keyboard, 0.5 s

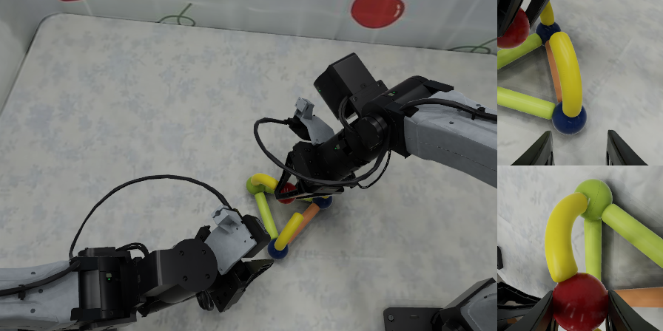R 61 588 218, -58 79 -18, 77 61 20, 35. L 11 601 123, 75 57 35, 53 -19 -83, 36. Camera 678, 0 91 41, 100 1 0

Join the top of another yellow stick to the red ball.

R> x11 L> d1
